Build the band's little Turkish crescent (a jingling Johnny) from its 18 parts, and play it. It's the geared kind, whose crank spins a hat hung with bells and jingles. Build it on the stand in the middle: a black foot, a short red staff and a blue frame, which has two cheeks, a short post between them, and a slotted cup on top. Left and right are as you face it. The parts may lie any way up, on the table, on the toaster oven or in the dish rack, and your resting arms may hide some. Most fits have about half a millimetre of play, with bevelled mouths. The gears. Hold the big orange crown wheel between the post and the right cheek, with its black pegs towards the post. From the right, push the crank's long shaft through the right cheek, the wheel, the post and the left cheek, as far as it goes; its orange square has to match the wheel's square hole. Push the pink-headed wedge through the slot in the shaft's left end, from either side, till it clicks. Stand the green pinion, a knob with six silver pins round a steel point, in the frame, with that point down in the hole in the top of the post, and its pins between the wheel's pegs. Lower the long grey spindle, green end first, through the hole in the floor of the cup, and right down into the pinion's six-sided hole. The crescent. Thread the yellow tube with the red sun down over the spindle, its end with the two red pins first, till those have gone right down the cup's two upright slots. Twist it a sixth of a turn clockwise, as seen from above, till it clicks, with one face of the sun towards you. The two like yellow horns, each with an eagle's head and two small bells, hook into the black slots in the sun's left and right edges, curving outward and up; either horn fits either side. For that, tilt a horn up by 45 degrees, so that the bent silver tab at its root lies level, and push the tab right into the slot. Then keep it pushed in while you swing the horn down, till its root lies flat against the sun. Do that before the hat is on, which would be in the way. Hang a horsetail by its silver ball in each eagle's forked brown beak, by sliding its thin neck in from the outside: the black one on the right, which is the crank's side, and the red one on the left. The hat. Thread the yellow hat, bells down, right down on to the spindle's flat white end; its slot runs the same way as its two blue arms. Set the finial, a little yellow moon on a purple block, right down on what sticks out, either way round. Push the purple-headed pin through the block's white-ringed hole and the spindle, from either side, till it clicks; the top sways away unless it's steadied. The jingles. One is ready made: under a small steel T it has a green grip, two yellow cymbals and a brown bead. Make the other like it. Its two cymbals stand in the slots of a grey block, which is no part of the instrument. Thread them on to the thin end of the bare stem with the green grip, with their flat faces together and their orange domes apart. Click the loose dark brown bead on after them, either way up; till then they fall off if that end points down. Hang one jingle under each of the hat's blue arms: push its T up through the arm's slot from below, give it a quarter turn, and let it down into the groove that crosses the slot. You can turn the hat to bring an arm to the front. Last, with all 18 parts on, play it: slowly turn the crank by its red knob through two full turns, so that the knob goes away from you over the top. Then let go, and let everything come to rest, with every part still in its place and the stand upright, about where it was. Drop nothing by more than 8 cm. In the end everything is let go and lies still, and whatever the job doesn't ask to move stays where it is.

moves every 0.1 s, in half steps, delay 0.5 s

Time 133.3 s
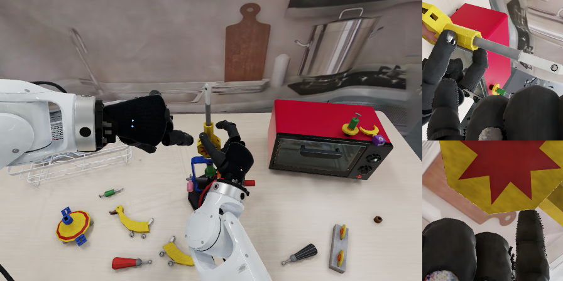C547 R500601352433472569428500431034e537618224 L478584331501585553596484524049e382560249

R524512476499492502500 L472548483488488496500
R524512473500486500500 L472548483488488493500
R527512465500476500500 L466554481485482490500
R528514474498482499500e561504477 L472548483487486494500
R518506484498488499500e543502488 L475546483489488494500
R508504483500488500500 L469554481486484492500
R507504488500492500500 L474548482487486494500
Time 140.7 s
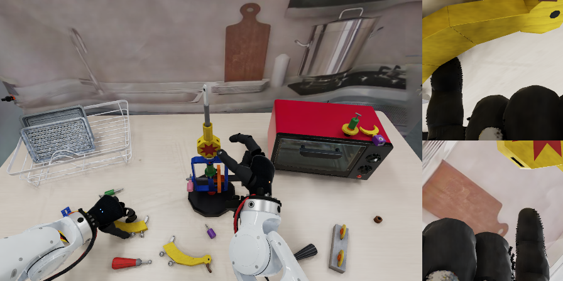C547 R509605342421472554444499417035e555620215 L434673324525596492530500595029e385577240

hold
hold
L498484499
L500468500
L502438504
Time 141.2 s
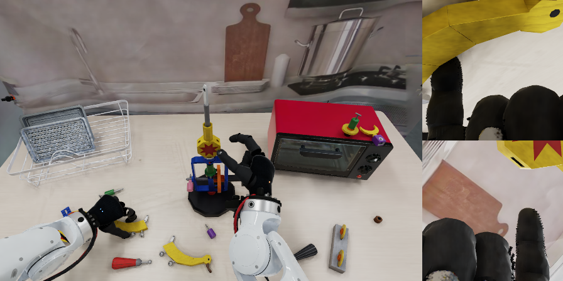C547 R509605342421472554444499417035e555620215 L434673324525597492530500596029e384577239

L504416508
L504442508
L507476508
L505494504
L502494504
L502494504
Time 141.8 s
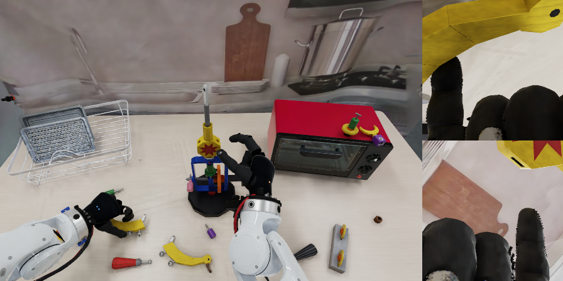C547 R509605342421472554444499417035e555620215 L434666323524597491529502596029e382573238

L502494504
L502494504
L503496502
hold
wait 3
R497498498502496504500 L511482509512510507490
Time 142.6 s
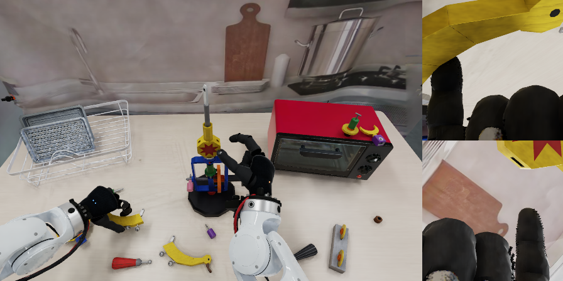C547 R509605342421472554444499417035e555620215 L434661324525597492530501596029e381569237

R493496492502490507500 L523466516520518516490
R493498492502488507500 L532458518524520519490
R496496492502488507500 L533458516524522519490
R496496492502490507505 L530462514524522519490
R496496492502490507505 L529462515524520519490
R496496492502488507500 L529462515522520520490
R499496492502488507500 L532460515522520520490
R499494492502490507500 L530460516524520519490
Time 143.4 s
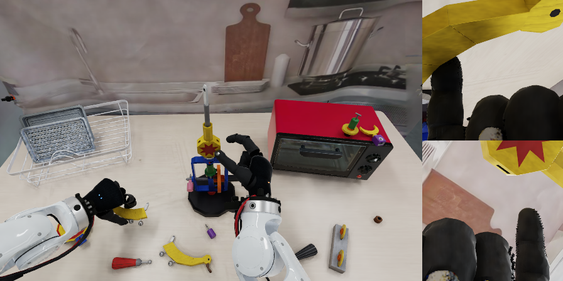C547 R507604341418467546451498413035e556620215 L440653328511599506544490589029e380568237

R496496492502490507500 L532460515524520519490
R496496492503488510500 L530462516522520520490
R497498495501488508500 L533462516521522519490
R497498495502490507505 L533462516521520519490
R497494495503490505505 L533460516524520519490
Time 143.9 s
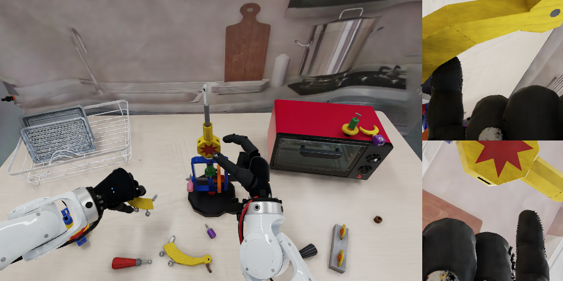C547 R505602338416460537461497408038e559620215 L447643332496596527563481576029e380567239

R497496495502488507500 L534460514524520519490
R497494495502488507500 L533462513522520520490
R497496495502490507500 L533462513524520521490
R496494492504490508500 L532460515524520521490
R496496492502488507505 L533460516522518520490
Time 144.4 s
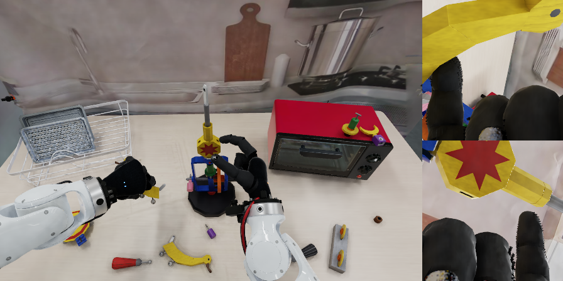C547 R504601336416453528470496405042e561620215 L454633336486588546578480560029e381566241

R496496492502488507505 L533460516524518519490
R497494490502490507500 L533460516524520519490
R496496492502490507500 L533460516522520520490
R493496492502488507500 L533460516525520520490
R492496494502488507500 L534460514525520520490
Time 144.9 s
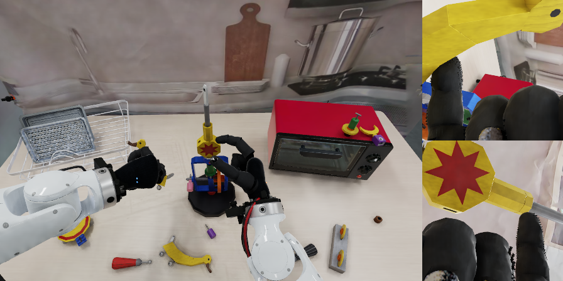C547 R502600333418446517482496402045e563620217 L462621341481570569591487539029e382566245

R492496497502488507500 L530466514521516519490
R493498499502490507500 L527470511519514515490
R494498501502492504500 L521478509514512511490
R496500502 L512490504505506507490
R496500502502498501505 L509490505505504507490
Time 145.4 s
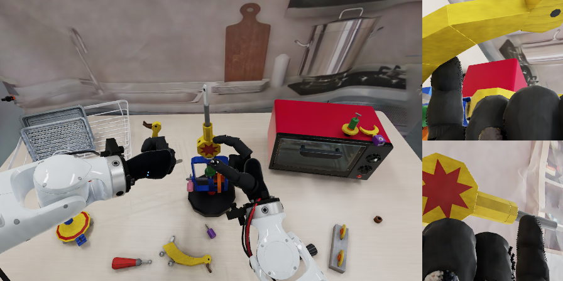C547 R501598331421440507493497400047e565620218 L470611346484548586598498520029e383566249

R496500502500496503505 L511490506508506506490
R496498502 L512490504508506506490
R496498502502496501500 L509492505506506505490
R496500499 L509492505506506505490
R497500500500496503500 L509492505506504505490
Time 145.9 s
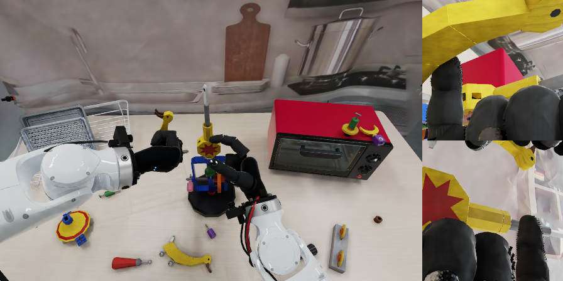C547 R500598331423437502499499400049e565620220 L474605348487537592599506512029e385566252

R496500502 L509492505506504505490
L506498502
hold
hold
hold
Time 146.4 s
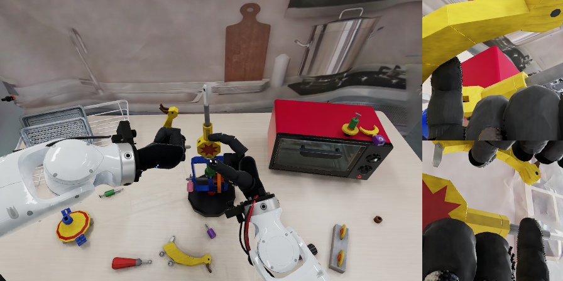C547 R499597331424435499502499400051e565620222 L477602349490530595599510507029e385566254

hold
hold
hold
hold
L504498498
L511498496
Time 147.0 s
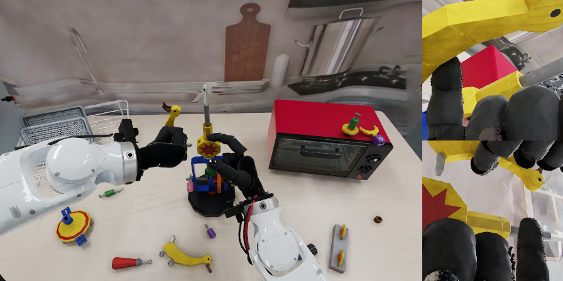C547 R499597331424435499503499400051e565620222 L477602349491528596599511506029e386566255

L515496494501498498490
L511498496
L505502497
hold
hold
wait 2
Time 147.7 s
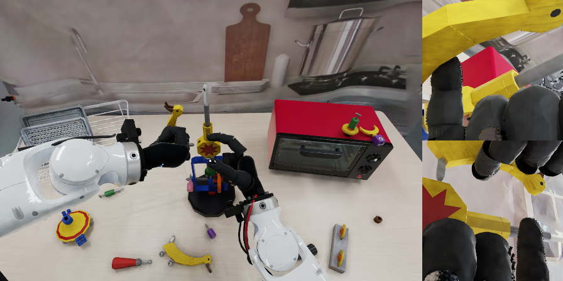C547 R499597331424435499503499400051e565620222 L479601349490528596599511507029e386566255

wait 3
L503500500
L506500499498498499490
L506500499
L508498499
L510498500
L512498501
L513498503
L508498503
hold
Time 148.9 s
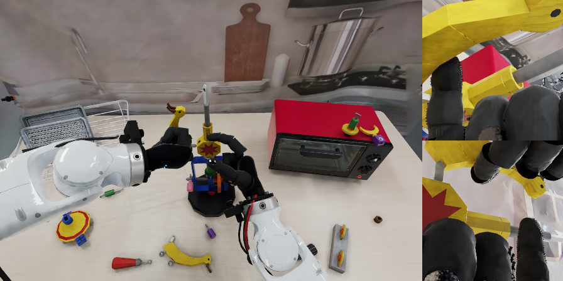C547 R499597331424435499503499400051e565620222 L480602349489528595599510508029e387567256

L498498503
hold
hold
hold
hold
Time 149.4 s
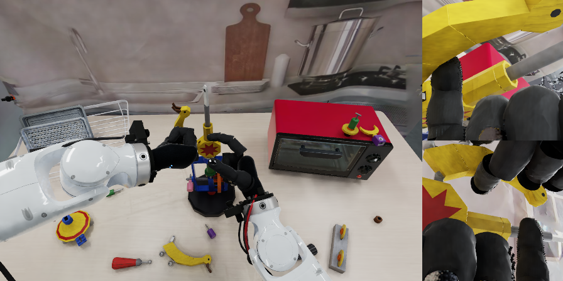C547 R499597331424435499503499400051e565620222 L483601349490529595599510508029e388568258

hold
L506500499500498500490
L512502497502494501490
L518502494500494500490
L518502494500496497490
L512504494501498493490
L506504492500500490490
L501506493501502483490
L497508495501502476490
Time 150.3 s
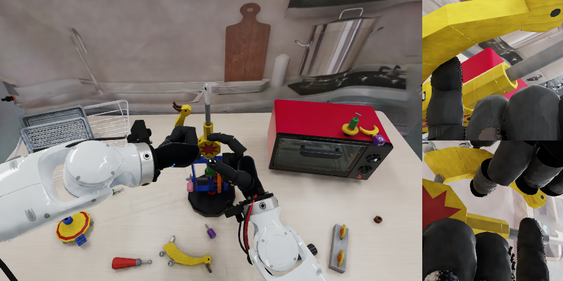C547 R499597331424435499503499400051e565620222 L484601349486528595599511511029e388569258

L495510496501502470490
L494510495500502467490
L494512495502502466490
L494514495503502464490
L494514495503500464490
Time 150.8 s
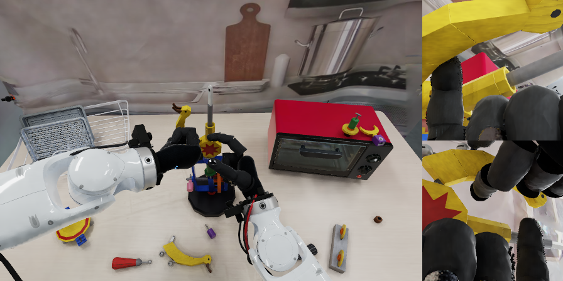C547 R499597331424435499503499400051e565620222 L484602349487528595599499513028e389571257

L491516498502500466490
L496516499502500466490
L497514498503502464490
L499516494503502464490
L499520494502502466490
